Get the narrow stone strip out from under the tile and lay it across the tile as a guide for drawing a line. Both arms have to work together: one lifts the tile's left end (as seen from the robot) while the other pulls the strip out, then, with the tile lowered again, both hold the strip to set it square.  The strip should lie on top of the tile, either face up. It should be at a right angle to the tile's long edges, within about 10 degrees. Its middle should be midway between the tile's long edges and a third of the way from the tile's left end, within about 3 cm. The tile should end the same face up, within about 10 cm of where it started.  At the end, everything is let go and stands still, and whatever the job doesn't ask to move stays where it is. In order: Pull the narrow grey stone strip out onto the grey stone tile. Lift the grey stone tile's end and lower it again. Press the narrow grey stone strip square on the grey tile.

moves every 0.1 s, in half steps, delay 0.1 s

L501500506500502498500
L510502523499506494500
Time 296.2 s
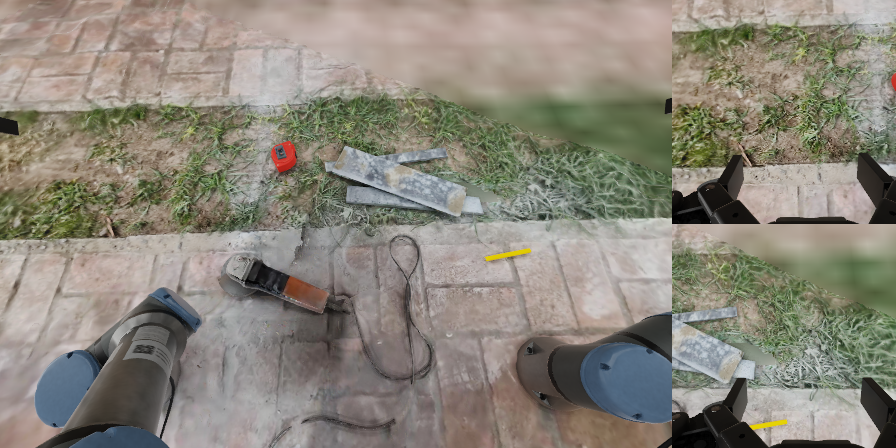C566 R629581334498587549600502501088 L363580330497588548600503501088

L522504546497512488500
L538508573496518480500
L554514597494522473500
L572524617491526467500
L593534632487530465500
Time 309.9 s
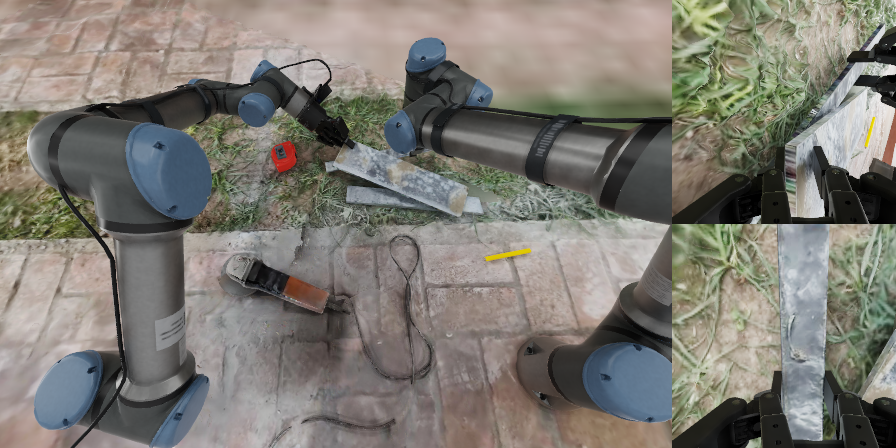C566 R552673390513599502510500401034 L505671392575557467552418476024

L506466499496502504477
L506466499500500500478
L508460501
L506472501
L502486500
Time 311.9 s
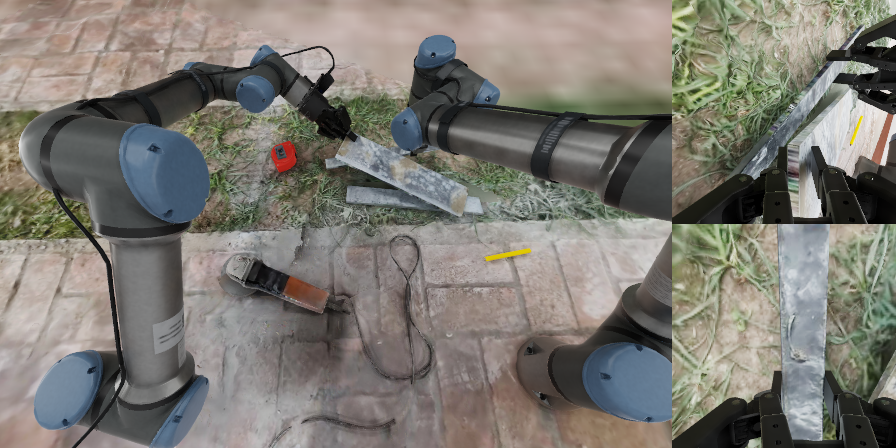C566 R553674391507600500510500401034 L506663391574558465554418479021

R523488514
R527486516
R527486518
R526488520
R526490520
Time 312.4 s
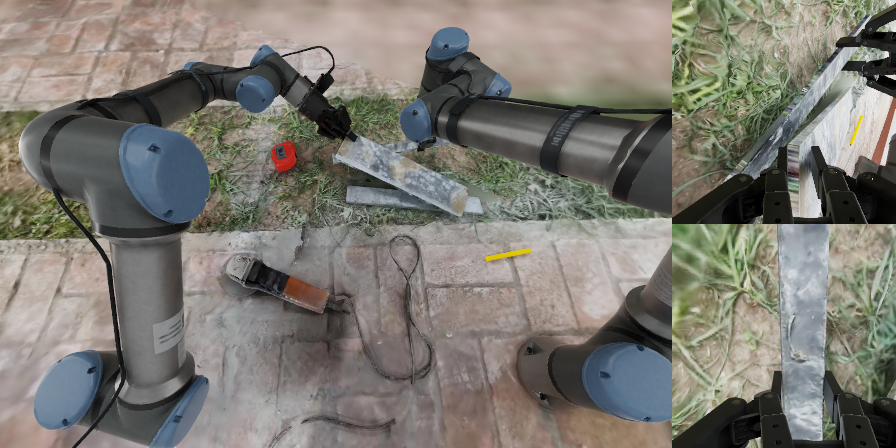C566 R558671394506600500510500401034 L506663391574558465554418479021

R529494518
R529496518
R529498518
R529500518
R529500518
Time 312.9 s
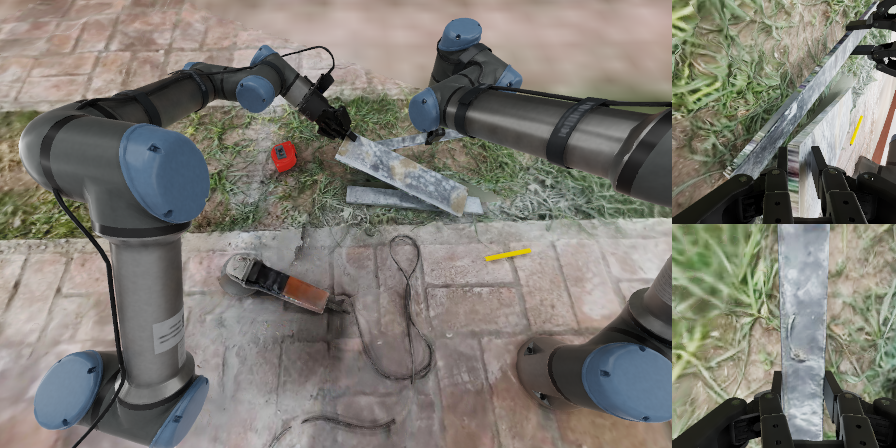C566 R564670398506600501510500401034 L506663391574558465554418479021

R527500518
R527498518
R529500518
R529500518
R529500518
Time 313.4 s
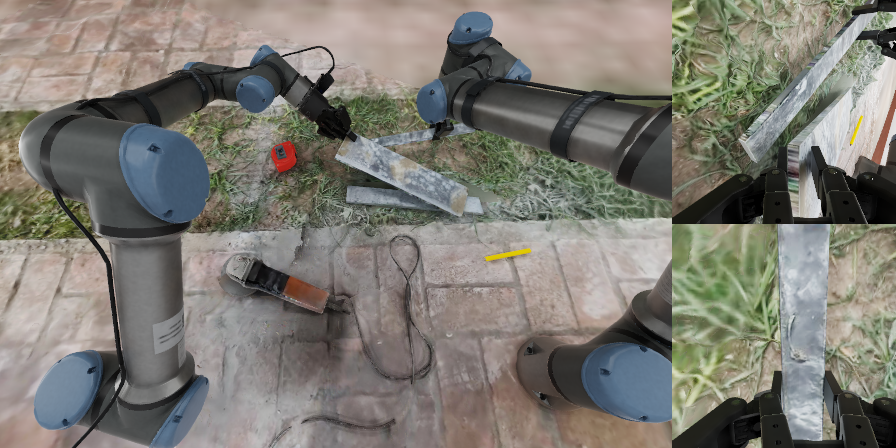C566 R571669402506600501510500401034 L506663391574558465554418479021

R529500518500500498490
R529500518
R529502518
R529500518
R525502516 L500506500
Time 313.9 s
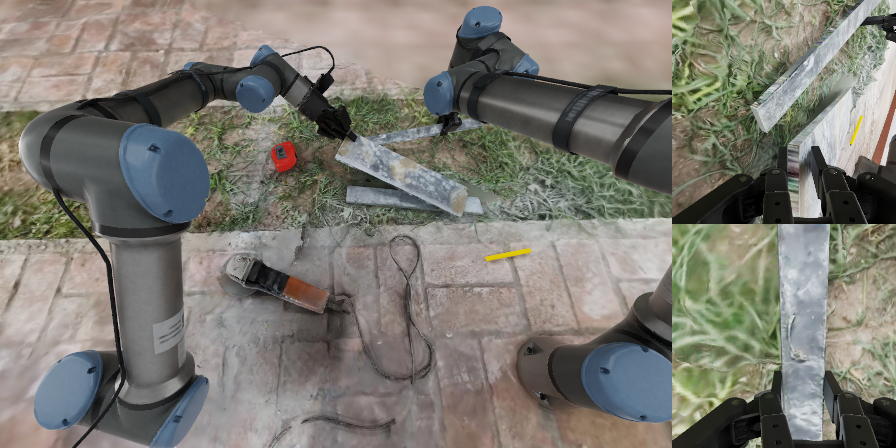C566 R577669406507600501510500401034 L506663391574558465554418479021

R521500514 L500512500
R517502511 L498522502
R515502509 L496532502
R511502507 L496536502
R508502505 L496538502
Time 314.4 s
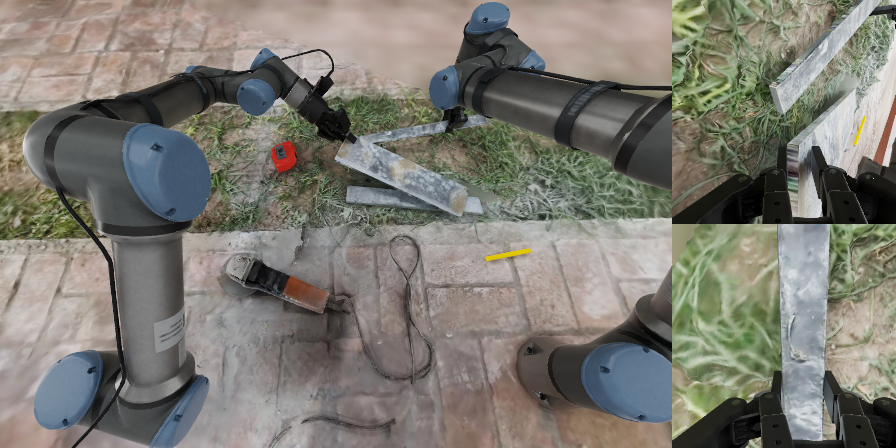C566 R581669408507600501510500401034 L506666392574558465554418479021

R504502504500500502490 L496538502
L496538500
L498536500
R500502500500500502490 L498534500
L500530498
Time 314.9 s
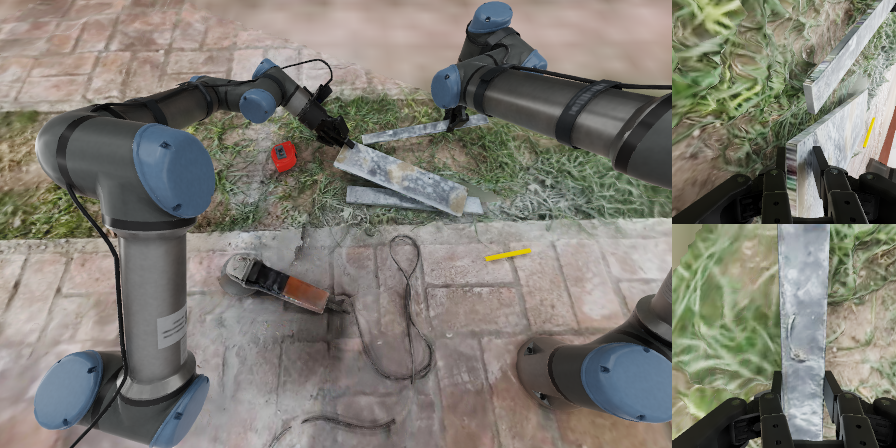C566 R581669409506600501510500401034 L505673392574558465554418479023

R500502500500500504490 L500528498
L500520498498500500514
L502514498498500500510
L496506500498502500510
R500500500500500502490 L490502503
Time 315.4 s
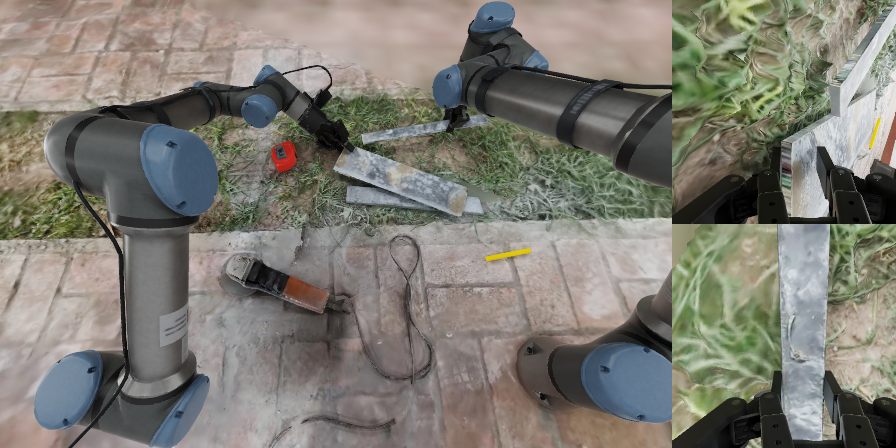C566 R581669409504600501510500401034 L504677392574558465554418479032

L483498507
R500500500500500504490 L483496509
L487488509504500504500
R500500500500500504490 L489480507505500510500
R500498500 L494476503509500517519
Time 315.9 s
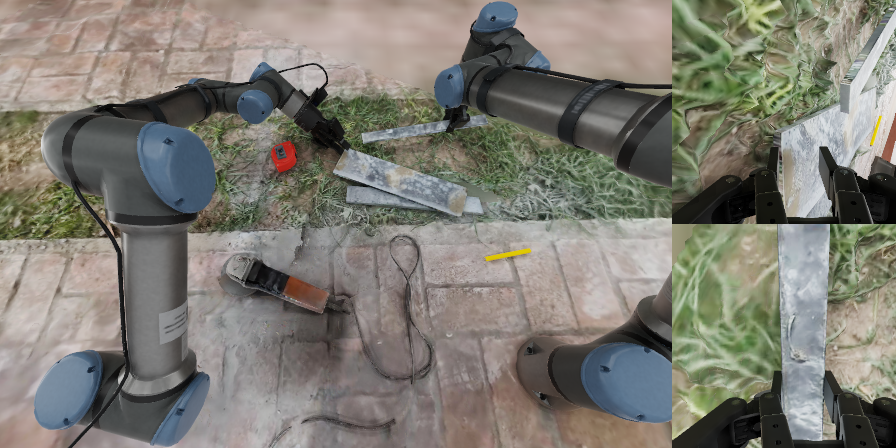C566 R581669409502600500511500401034 L500676394573559465555419478034

R500496500 L496478500507500517519
R500496500 L500480500507500515518
R500488500500500502490 L498478500507500517505
R500482500 L500472500510500521500
R500476500 L500468500512500523500
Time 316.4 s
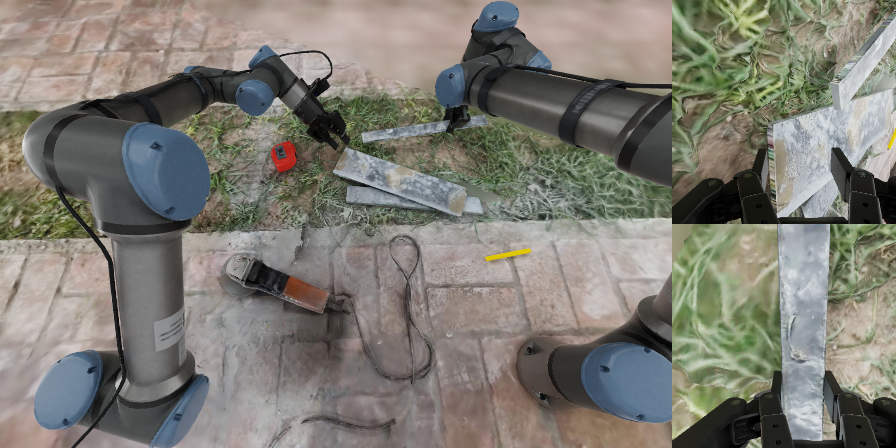C566 R581668409501600500511500401034 L499672395564570469565429474052

R500478500500500502490 L500468500512500523500
R498476502 L502468500510500523500
R498476502 L502466500510500525500
R498482502 L504480498507500517500
R500490500 L502490498503500506500
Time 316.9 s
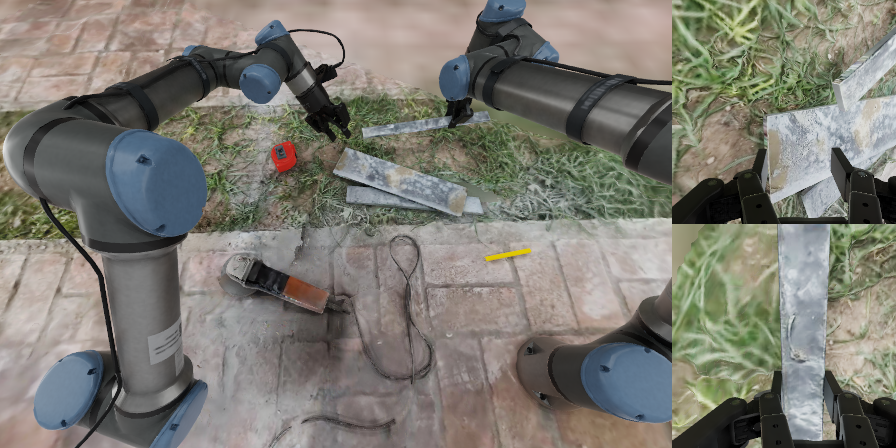C566 R581664409500600500511500401034 L498665395550583476577444469052

R500496502 L504500498
R500496502 L504500496
hold
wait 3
L504502496500502500500
L505504488506504503500
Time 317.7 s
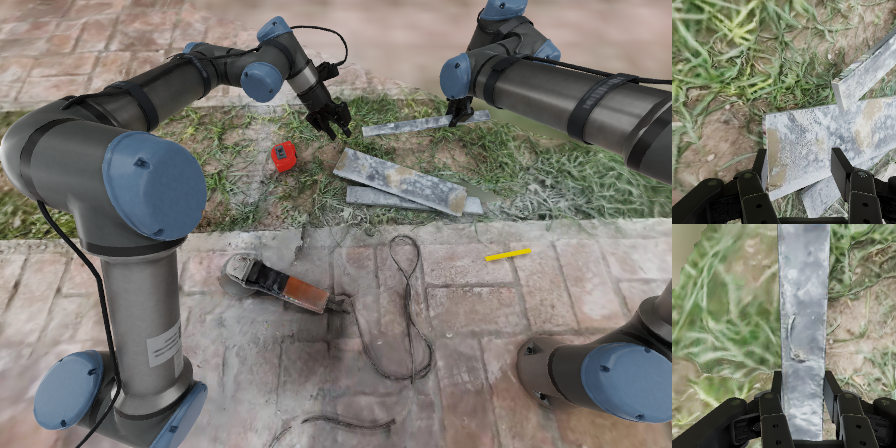C566 R581664409500600500511500401034 L498664395549584476578446468052

L510508477512506505500
L513510463519508508500
L516510453525510508500
L517508443531512509500
L516506433535514509500
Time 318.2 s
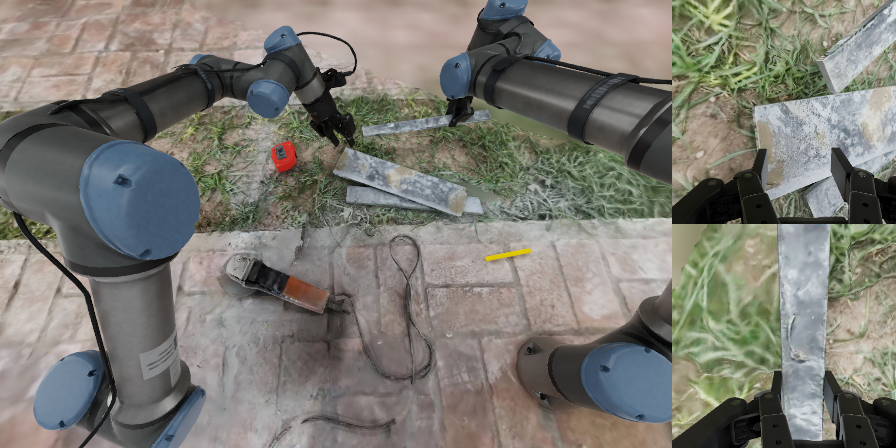C566 R581663409500600500511500401034 L501666388544588485578454457052

L514504425539514509500
L509500418541512510500
L505494416542510508500
L499488414542510506500
L495486413540510505500
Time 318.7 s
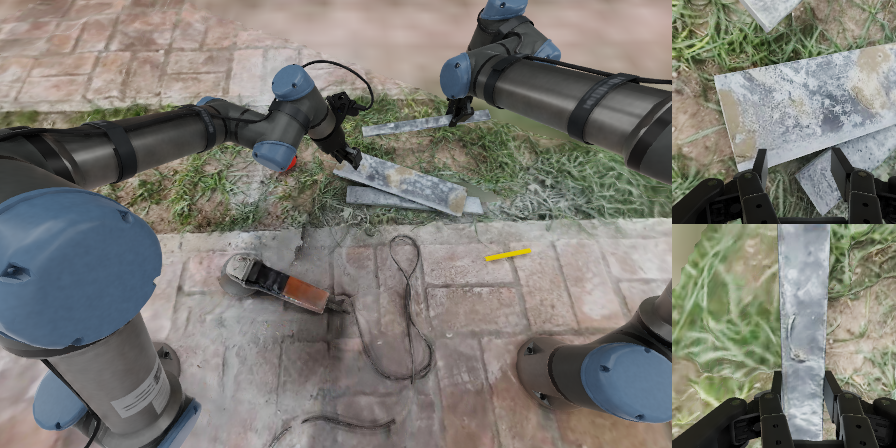C566 R581663409500600500511500401034 L503666371538592509575475439052

L489482415538508503500
L487480421534506503500
L484480428530504501500
L485482439526504502500
L486484453520502500500
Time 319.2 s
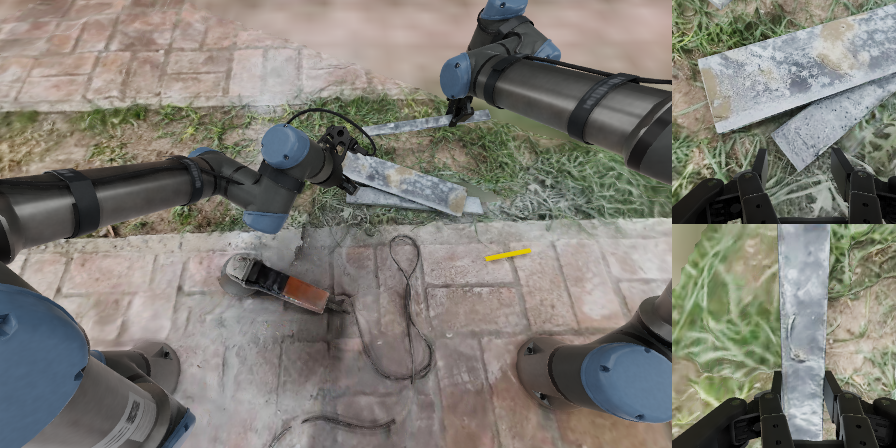C566 R581663409500600500511500401034 L500662353537587532572495431052

L491490469512502501500
L495496488
hold
hold
hold
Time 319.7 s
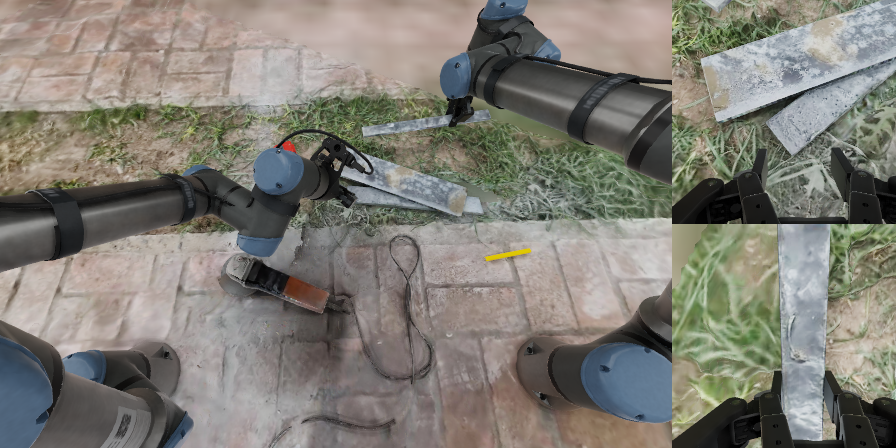C566 R581663409500600500511500401034 L499660348537585538571500430052

hold
R479504492500492502490
R426516474500468502490
R360530446498440502490
R312542420498416502490
R306544403498410502490
R332544403498418502490
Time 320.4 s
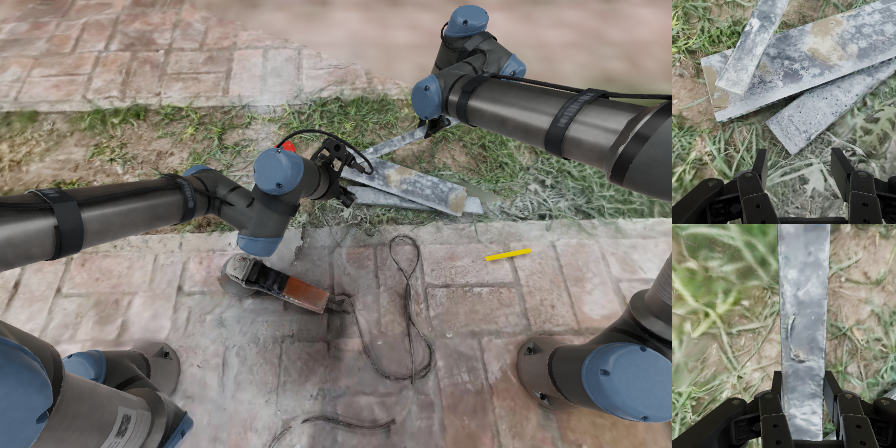C566 R557668399498600499546500411034 L499660348537585538571500430052

R388532428498444502490
R447518465500474502490
R487510489
R500506498
R500504498
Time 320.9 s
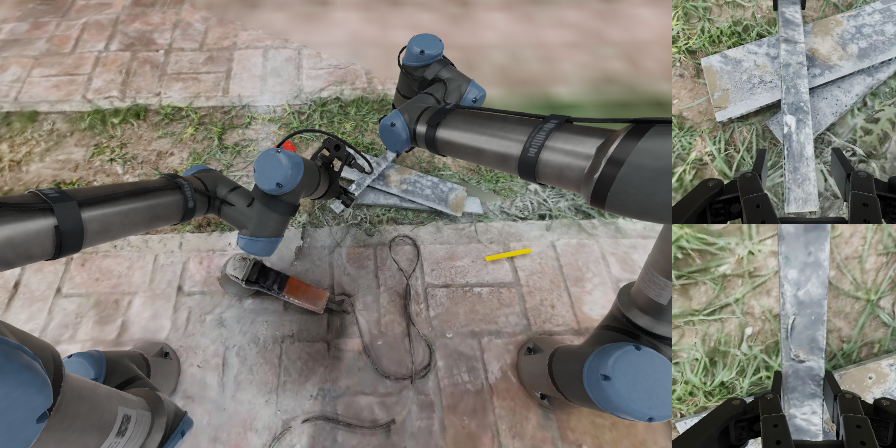C566 R538672388497600498572500431034 L499660348537585538571500430052

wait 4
L502510498
L502522498500498500500
L502532498
L502534496
L502532496500498500500
L503532494
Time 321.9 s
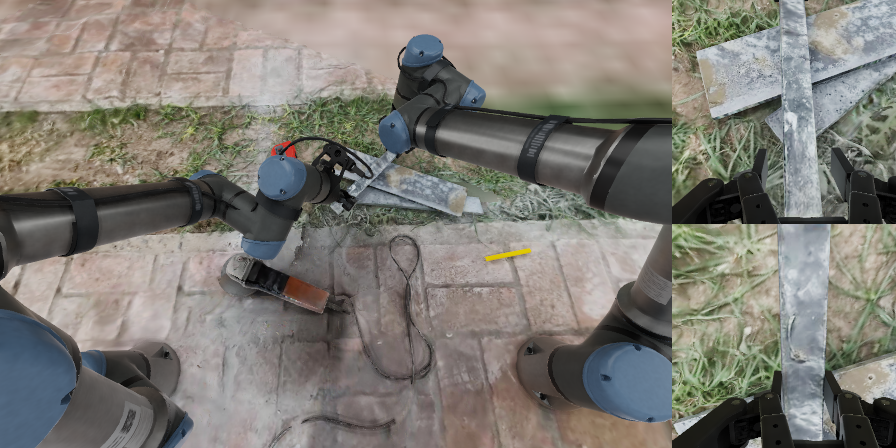C566 R538673388498600498572500431034 L499665348536585538572500431052

L503532494
L503532494500498500500
L502524496
L500518496
L500510498498500500460
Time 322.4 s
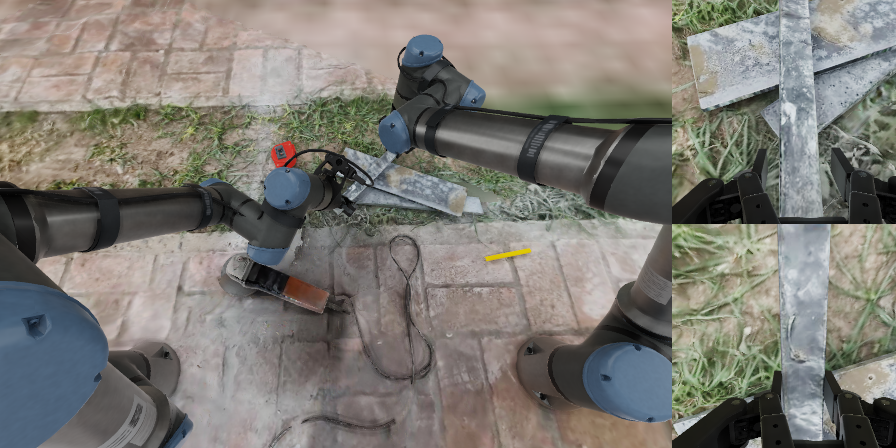C566 R538673388498600498572500431034 L500672348536585539573501432052

L500508498498500500460
L500504498500500500460
L500502498500500500465
R498500500 L502502498500496500467
R498500502498496500490 L506502495500494500467
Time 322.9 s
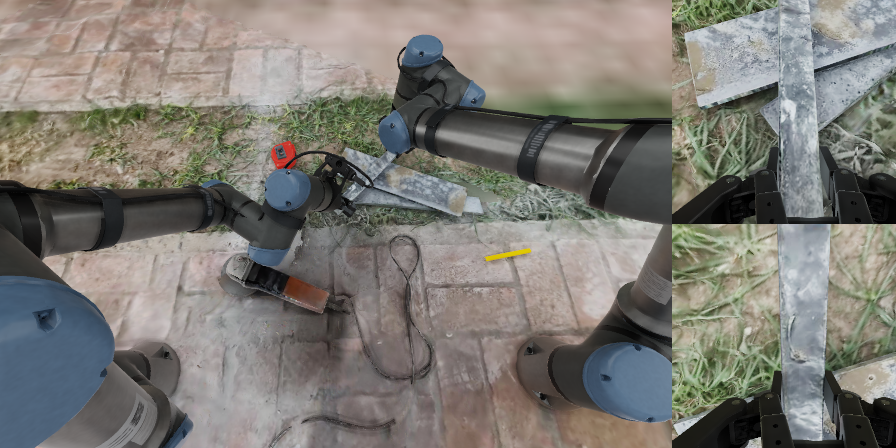C566 R538673388498600498572500431034 L499673347536585539573500432034

R494502503498488500490 L515502489500488500466
R489502507498480500490 L523502486500482500490
R489504507500478500490 L527502484498478500490
R487504507500478502490 L525500486498478500490
R490502505500486502490 L519498490500486500490
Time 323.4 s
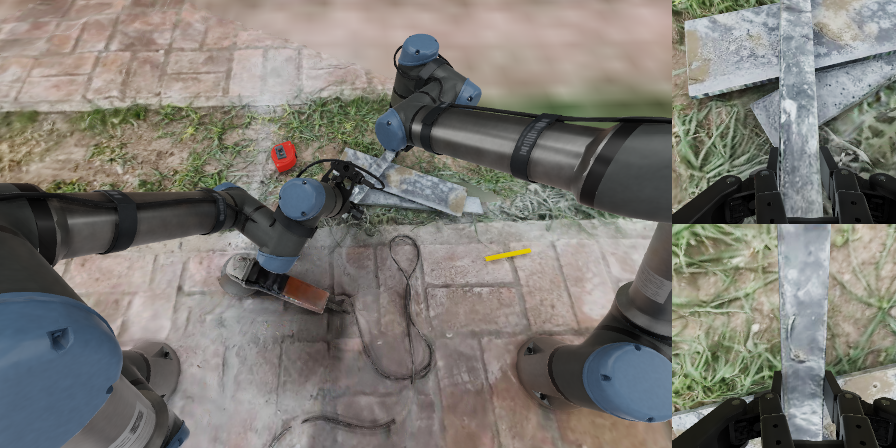C566 R537674389498600497579499439034 L503674345530586542581500441034

R490502505498486502490 L517498491500488500490
R492502503498488500490 L517498491500488500490
R490504503498484502490 L521498490500486500490
R492502501500490502490 L513498493500490500490
R492504503498492502490 L512500495500492500490
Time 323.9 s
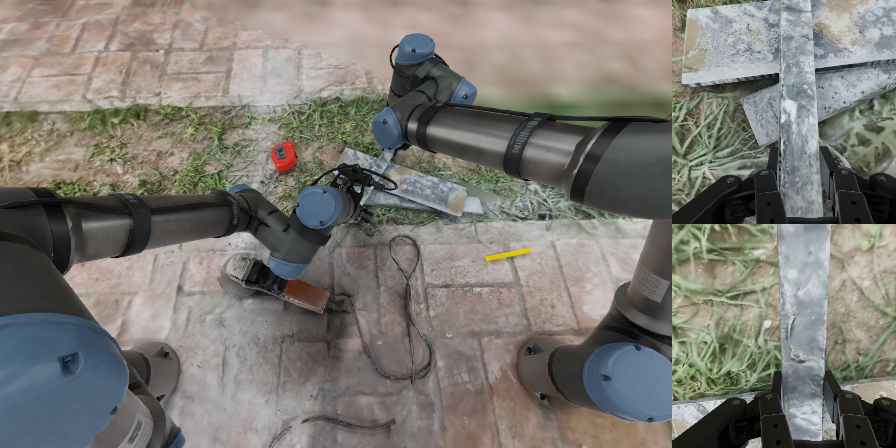C566 R535674390498600496585500448034 L507674343525586544587500450034

R494502503498492500490 L512500495500492498490
R494504503498490500490 L515500493500490500490
R494502501500490502490 L513498491500490500490
R494502501500492502490 L511498493500492500490
R494504503500494502490 L508502495500494500490
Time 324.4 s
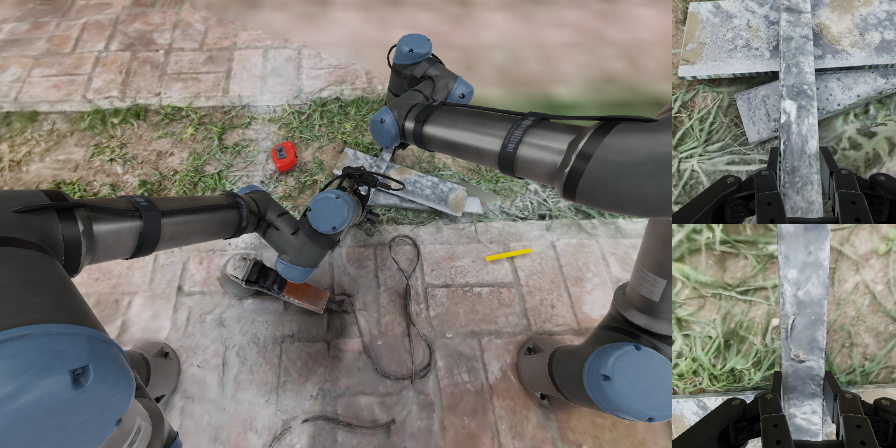C566 R534675391498600495589500454034 L509674341522586546590500456034

R496508504498494500490 L508504497498496500490
R498508504 L506504497
R498508502498496500490 L506502495498496500490
R498506502 L506502495
R500506502 L506504497
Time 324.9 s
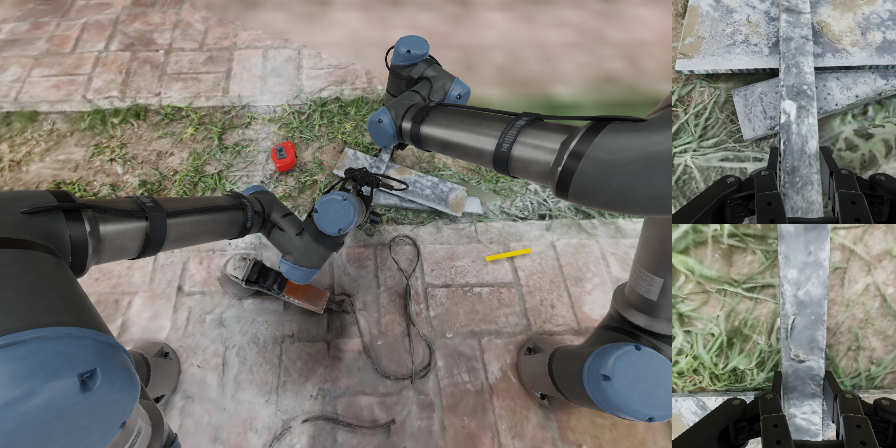C566 R533677391498600494590499457034 L510675341520587546591500460034

R500504502 L502504498
R500504502 L502504498
R500506502500498502490 L502504498
R500506502 L502504498
R500506502 L502504498
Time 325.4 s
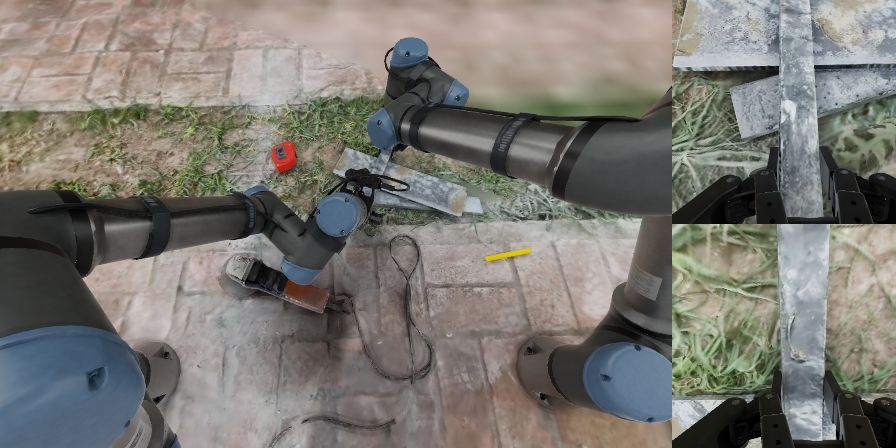C566 R533678391497600494591500458034 L510676341519587546592500460034

R502506500 L502504498
R500506500 L502504498498500500490
R500506500 L502504498
R500506500 L502504498
R500506502498500500490 L502504498
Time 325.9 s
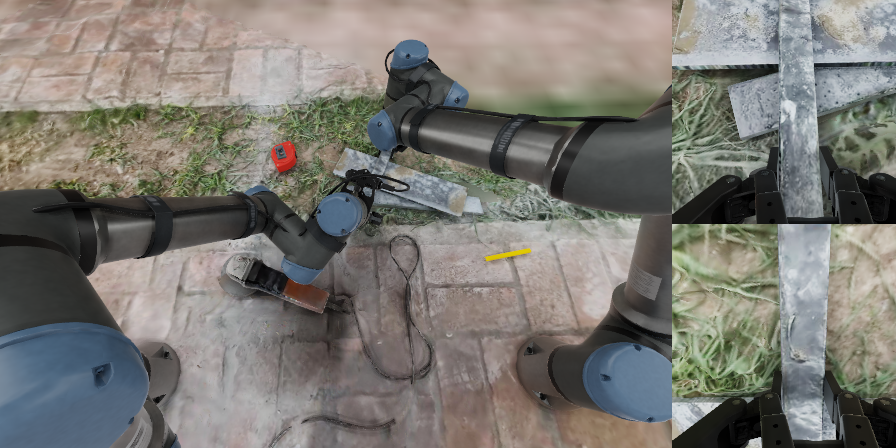C566 R533679391497600493591500458034 L510677341519587545592500460034

R500506502 L502504498
R500506500
R500500500 L500500500
R500500500 L500500500
R502496498 L500490500
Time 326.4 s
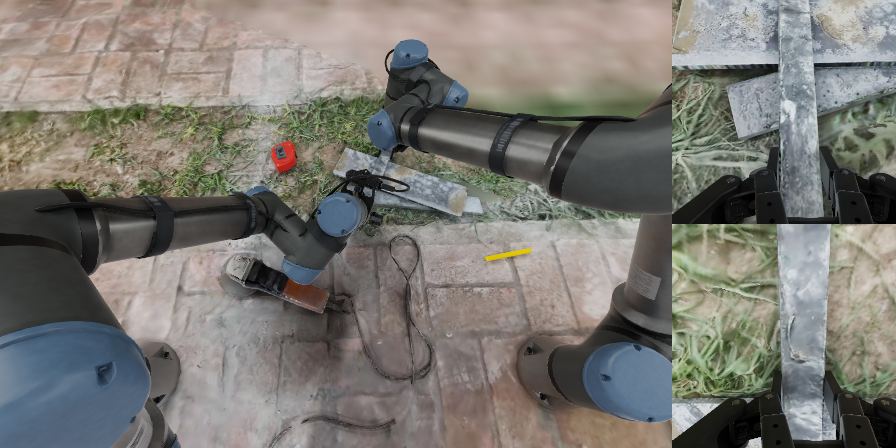C566 R533679391497600493591500458034 L510677340520587545592500460034

R502486498 L500492500
R502486498 L500492500
R502488500
R500494502
R500494502
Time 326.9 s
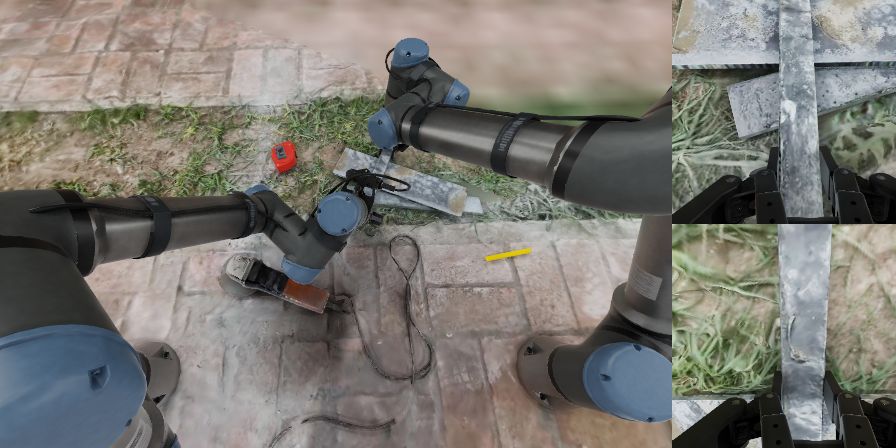C566 R534678391497600492591499458034 L510676340519587545592500460034

R500494502502500500519 L500496502500500500519
R500494500502500500519 L500496500500500500519
R500492500502500500519 L500494500500500500519
R500492500500500500514 L500496498500500500512
R500486502 L500490498
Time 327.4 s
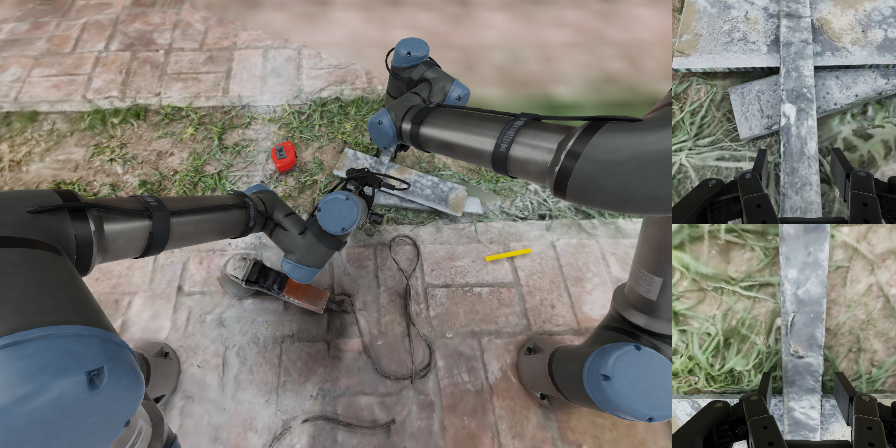C566 R534678391497600493591499458052 L510676341519587545592500460052

R500480502 L500486496
R500472502 L499476494
R500466502 L499472492
R500462502 L497470490
R500462502 L497470488
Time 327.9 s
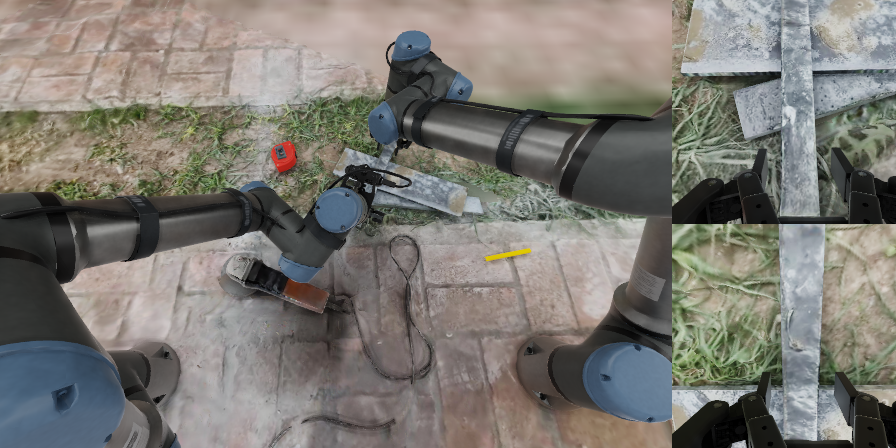C566 R534674391498600493591499458053 L510671340519587545592500460052

R500462502 L497470488
R500462502 L497470488
R500462502 L497470490
R500462502 L497470490
R500474502 L499480492
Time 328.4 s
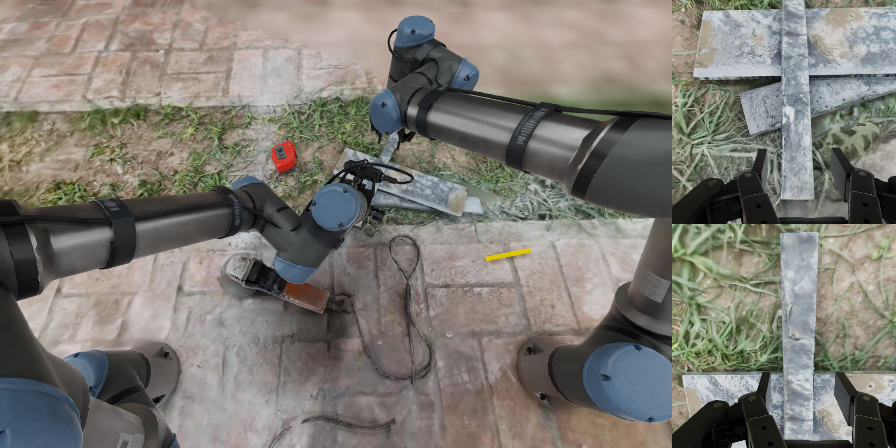C566 R534667391498600493591499458053 L509665338519587545592500460052

R500484502 L500490496
R500494502
R500494502
R500494500
R500496500
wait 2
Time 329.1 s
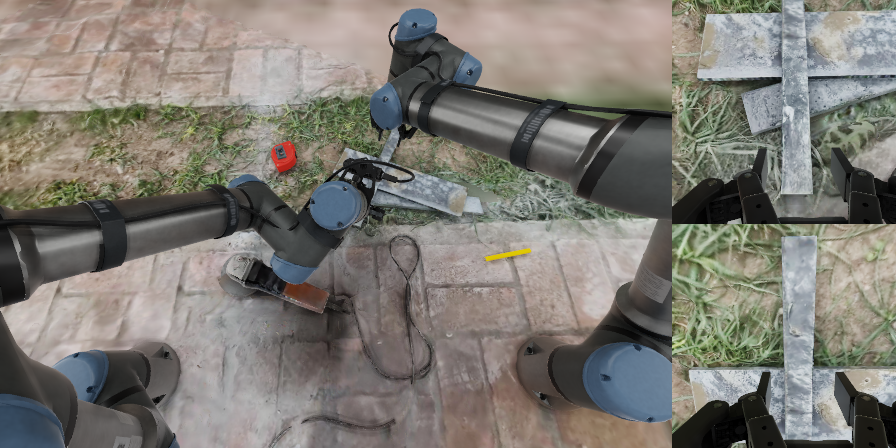C566 R534664391498600493591499458053 L509663337519587545592500460052

hold
hold
hold
hold
hold
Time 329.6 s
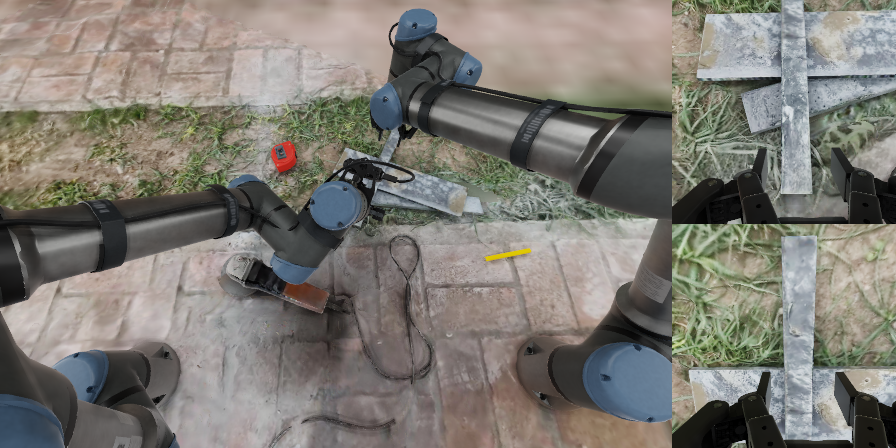C566 R534664391498600493591499458053 L509663337519587545592500460052

hold
hold
hold
hold
hold
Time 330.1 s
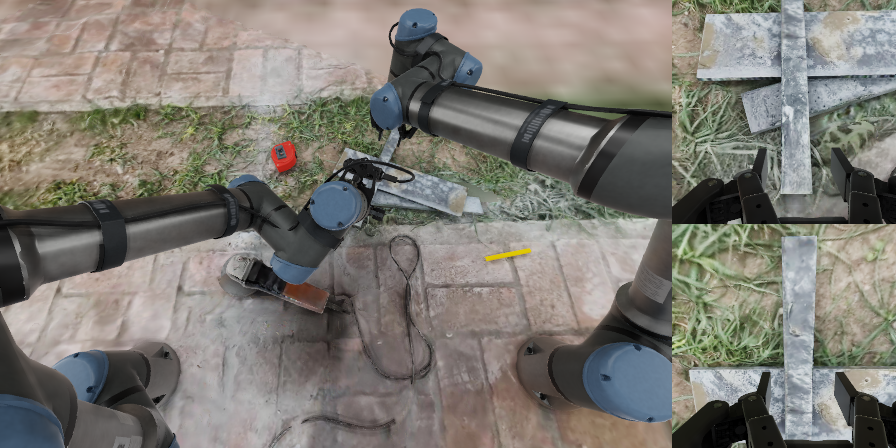C566 R534664391498600493591499458053 L509663337519587545592500460052

hold
hold
hold
hold
hold
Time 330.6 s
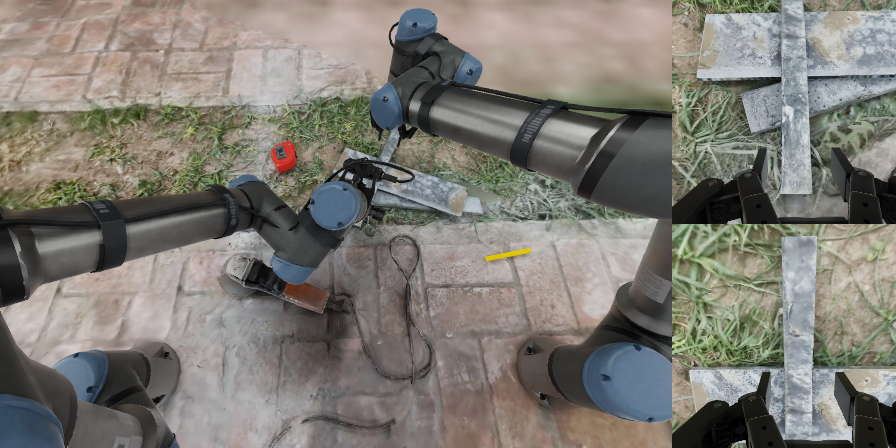C566 R534664391498600493591499458053 L509663337519587545592500460052

done
